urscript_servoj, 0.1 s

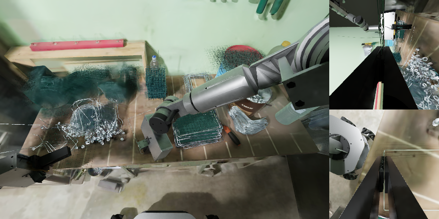R joints 48 113 -60 -62 -13 -28 127, 505 73 38, -14 31 -94, 90 43 1, 2. L joints 82 14 -35 -102 131 71 -76, 458 318 175, 47 -88 -1, 1 1 -100, 1. Base. Head 0 58. Camera 338 0 632, 53 0 -85, 0 -100 0
servoj([0.8311, 1.9759, -1.0445, -1.0895, -0.2347, -0.4848, 2.2160]) # right
rq_move(249) # right
servoj([1.4230, 0.2372, -0.6147, -1.7827, 2.2786, 1.2352, -1.3340]) # left
rq_move(252) # left
set_base([0.000, 0.000, 0.0000])
set_head([-0.0010, 1.0123])

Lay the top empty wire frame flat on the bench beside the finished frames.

servoj([0.7876, 1.9753, -1.0485, -1.0687, -0.2527, -0.4707, 2.2190]) # right
rq_move(255) # right
rq_move(255) # left
set_base([0.000, 0.000, -0.0001])
set_head([0.0003, 1.0121])
